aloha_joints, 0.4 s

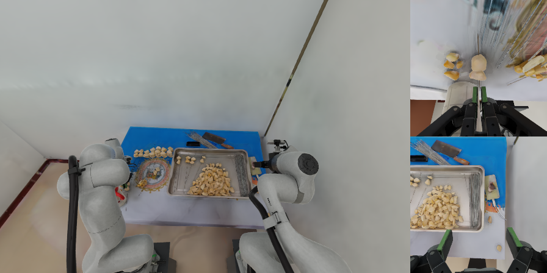R joints -3 -63 -7 -160 -3 127 -5, 354 -364 399, 50 0 -86, -1 -100 -1, 90. L joints 10 28 12 -115 1 111 14, 411 499 52, -53 -10 -85, 18 -98 0, 10. Camera -71 -19 1143, 64 -4 -77, -4 -100 2
[0.174, 0.490, 0.215, -2.005, 0.017, 1.934, 0.246, 0.11, -0.054, -1.095, -0.130, -2.789, -0.052, 2.219, -0.082, 0.99]

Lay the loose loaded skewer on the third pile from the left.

[0.174, 0.492, 0.215, -2.067, 0.017, 1.999, 0.244, 0.11, -0.054, -1.095, -0.130, -2.789, -0.052, 2.219, -0.082, 0.99]
